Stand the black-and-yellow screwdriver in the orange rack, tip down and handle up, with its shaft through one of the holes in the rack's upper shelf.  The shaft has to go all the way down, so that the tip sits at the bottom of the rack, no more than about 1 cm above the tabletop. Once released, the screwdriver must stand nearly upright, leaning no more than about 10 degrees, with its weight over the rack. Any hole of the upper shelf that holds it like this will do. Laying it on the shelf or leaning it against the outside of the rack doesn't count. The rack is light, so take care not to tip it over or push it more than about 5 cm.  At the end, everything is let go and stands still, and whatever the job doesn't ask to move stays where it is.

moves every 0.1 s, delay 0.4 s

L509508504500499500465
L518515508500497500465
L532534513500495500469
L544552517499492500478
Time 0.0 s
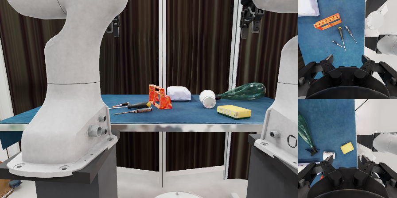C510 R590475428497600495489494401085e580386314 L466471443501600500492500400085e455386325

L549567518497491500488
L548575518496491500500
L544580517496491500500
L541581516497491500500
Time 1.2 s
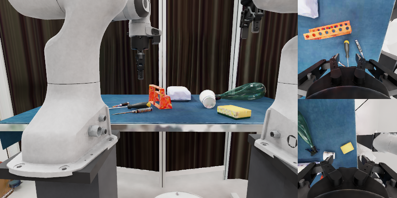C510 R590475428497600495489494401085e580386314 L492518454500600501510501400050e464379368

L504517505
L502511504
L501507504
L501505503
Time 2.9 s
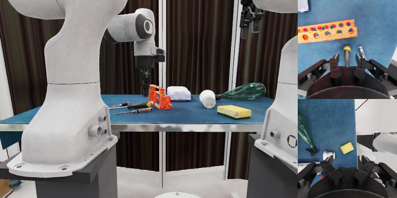C510 R590475428497600495489494401085e580386314 L496532455500600500514500401050e467383385

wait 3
L497508500
L496516499
L495524498
L496529497
L497528497
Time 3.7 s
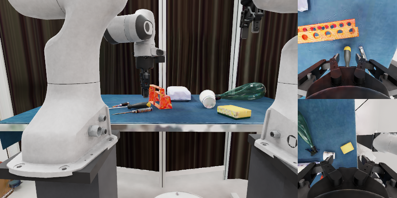C510 R590475428497600495489494401085e580386314 L496532456500600500514500401050e467383387

L499524497
L501518498
L502512500
L503507501
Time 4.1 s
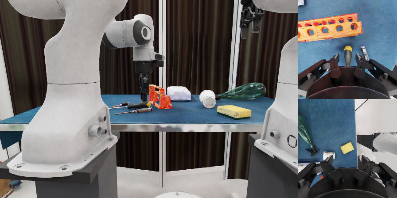C510 R590475428497600495489494401085e580386314 L494539455500600500514500401050e467385392

L503504501
L504502501
L503501500
L503501500
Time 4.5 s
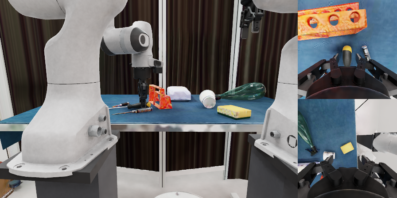C510 R590475428497600495489494401085e580386314 L493543455500600500515500401050e467387396

L503501500
L503501500
L503500500
L503500500
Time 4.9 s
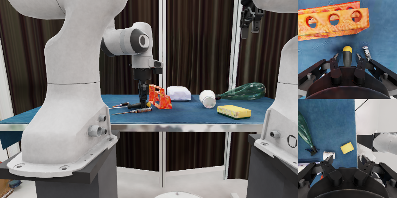C510 R590475428497600495489494401085e580386314 L493544455500600500515500401050e467388397

L503500499
L502500499
hold
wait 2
L501500500500500500460
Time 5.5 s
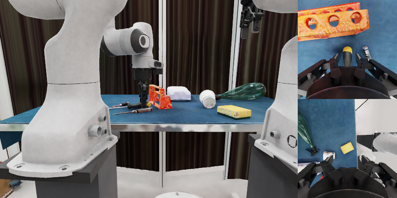C510 R590475428497600495489494401085e580386314 L494544455500600500515500401050e468388397

L501500500500500500460
R497500501500500502500 L501500500500500500460
R493500502501499503500 L500500500500500500463
R484500505502498507500 L500500500500500500473
R475499508504497511500 L500500500500500500475
R466499511505496516500 L500500500500500500475
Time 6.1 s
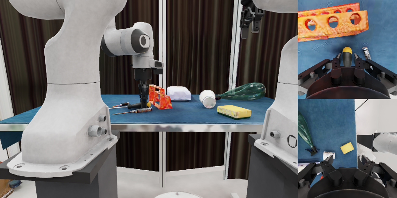C510 R590475428497600495489494401085e580386314 L494544455500600500514500401027e468388397

R461499512506495519500 L500500500500500500475
R456500514507494522500 L500496500
R453501515508493524500 L500493500
R450503515508493525500 L500478500
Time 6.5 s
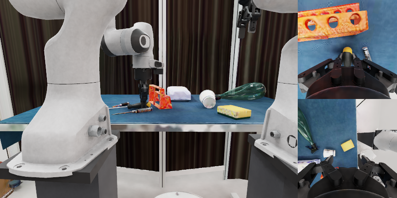C510 R586474429492600496490495401085e581386314 L494544455500600500514500401026e468388397

R449504515508493525500 L500463500
R450504515507493524500 L500440499500500497490
R452505515507493523500 L499421498500501494490
R457505515507494521500 L498409499501502489490
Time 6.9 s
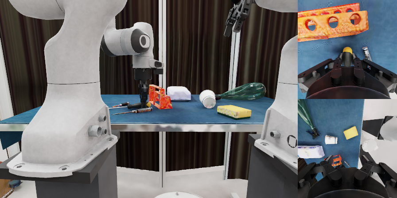C510 R572472433468595503496502400085e587386314 L494544455500600500514500401026e468387395

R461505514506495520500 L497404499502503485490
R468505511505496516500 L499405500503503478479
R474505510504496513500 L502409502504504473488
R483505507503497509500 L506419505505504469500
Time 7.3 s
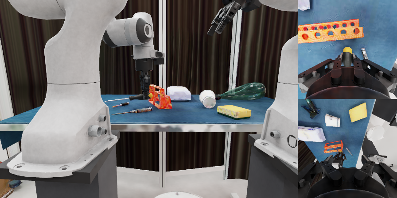C510 R557472437446584507501509400085e593385317 L496528458506600500517499402021e466383383

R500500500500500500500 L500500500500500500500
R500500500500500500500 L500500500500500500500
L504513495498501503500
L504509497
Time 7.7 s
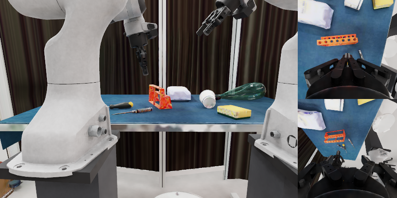C510 R548472440434575508503513401085e596384321 L496502462529596505518499402001e462378365

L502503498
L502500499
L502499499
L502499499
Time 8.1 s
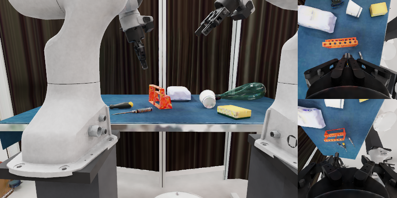C510 R548472440434575508503513401085e597384322 L496502462529596505518499402001e461378361

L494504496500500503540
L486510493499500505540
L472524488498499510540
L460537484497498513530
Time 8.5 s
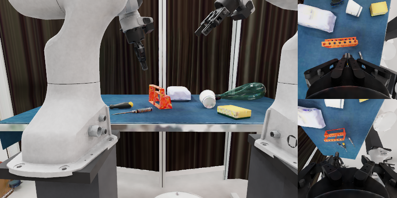C510 R548472440434575508503513401085e597384322 L496503462528596505518499402001e461378362

L456549482497498515521
L458556481497498516512
L467555484497498514500
L475552486497498513500
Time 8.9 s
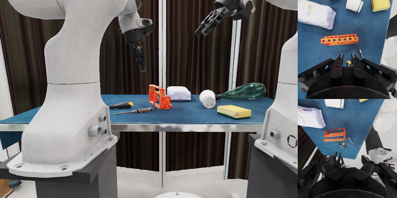C510 R548471440434575508503513401085e597384322 L492505461523597504519499402027e461378363

L484544491497498510500
L490537494498498507500
L495527496498499504500
L497519498
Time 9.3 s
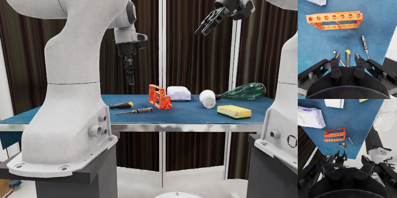C510 R548471440434575508503513401085e597384322 L479522457506600501521500402044e462379373

L498511499
L498505501
L498501501
L498500501
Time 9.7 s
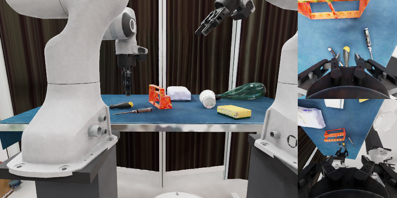C510 R548472440434575508503513401085e597384322 L477531455500600499522499402044e462381381

L498500501
L498500500
L498500500
L498500500
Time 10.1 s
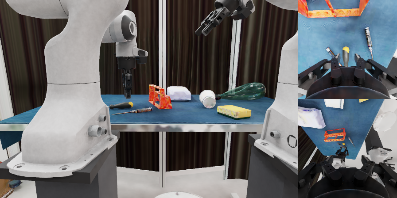C510 R548472440434575508503513401085e597384322 L477533455500600499522499402044e462382384

L498500500
L498500500
L498500500
hold
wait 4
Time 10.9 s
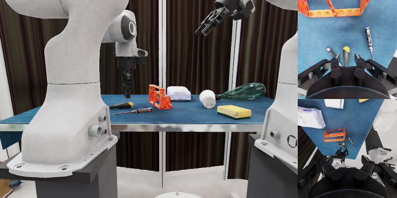C510 R548472440434575508503513401085e597384322 L476533455500600499522499403044e462382384

L498508500
L496515501
L495523501
L494527502501499499500
L495527503
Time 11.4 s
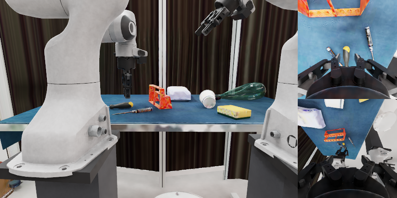C510 R548472440434575508503513401085e597384322 L476533455499600499522499403044e462382385

L496524503
L497518503
L498513504
L498508504
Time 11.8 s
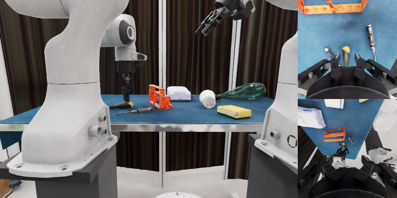C510 R548472440434575508503513401085e597384322 L475539455500600499522499403044e461384389

L498505503
L499503503
L499502502
L499501502
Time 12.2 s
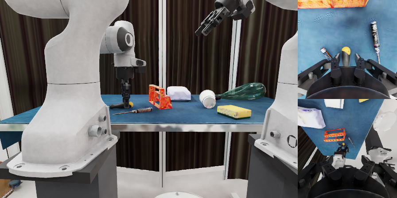C510 R548472440434575508503513401085e597384322 L475543455500600499523499403044e461386395

L499501502
L499501502
L499501502
L499501502
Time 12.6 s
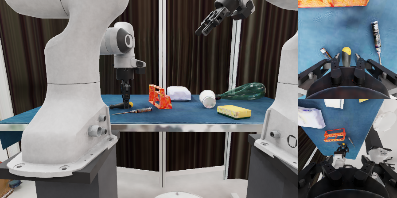C510 R548472440434575508503513401085e597384322 L475544455500600499523499403044e461387396

hold
hold
hold
hold
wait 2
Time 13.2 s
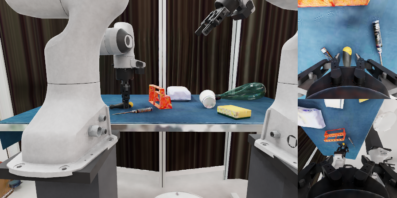C510 R548472440434575508503513401085e597384322 L474544455500600500523500403044e461387396

hold
L499500500500500500460
L500500500500500500460
L500500500500500500460
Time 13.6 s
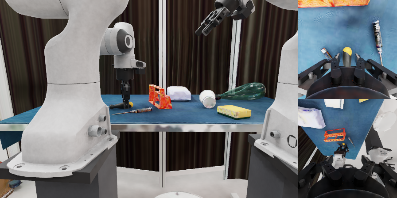C510 R548472440434575508503513401085e597384322 L474544456500600500523500403044e461387396

L500500500500500500469
L500500499500500500474
L500500499500500500474
L500500499500500500474
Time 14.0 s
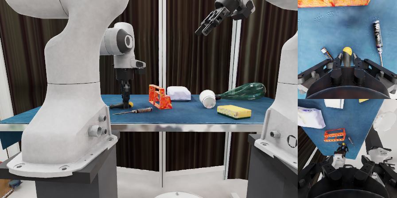C510 R548472440434575508503513401085e597384322 L474544456500600500523500403026e461387396

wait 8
L500495499
L500491499
L500477499
L500464499
L500443499500501498490
L499426498500503495490
L500416498502504491490
L502411498503505487490
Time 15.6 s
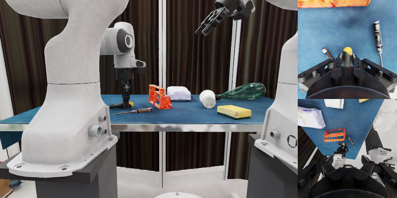C510 R548472440434575508503513401085e597384322 L475542456500600500524500403026e461385392

L508412499504506482490
L513415500505507477490
L520421505505508473490
L527425509506509469490
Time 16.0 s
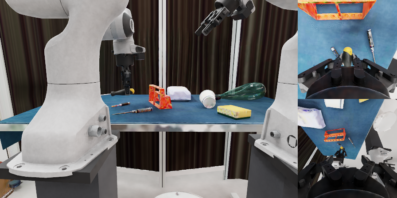C510 R548472440434575508503513401085e597384322 L476523459507600501524500403026e462381377

L531434512506510467490
L534442514506510466490
L535449516505510466490
L536453518505510466490
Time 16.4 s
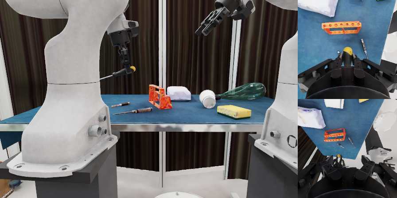C510 R548472440434575508503513401085e597384322 L479504461526596505521499402026e460378360

L536457520505510465490
L536460523506510465490
L535465525506509465490
L535467526506509465490
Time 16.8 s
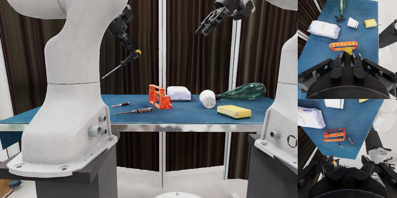C510 R548472440434575508503513401085e597384322 L487487465558581507515498401026e456378357

L534472527505509465490
L534475528506509464490
L530482527506508467490
L527487526506507470490
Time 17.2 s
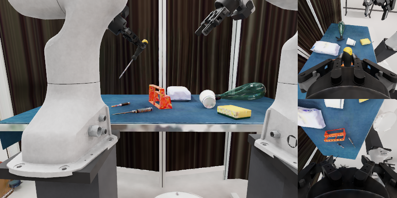C510 R548472440434575508503513401085e597384322 L497478470581558505509496400026e455379365

L522491522506506474490
L518491520506505477490
L513490517506504481490
L509488515506503484490
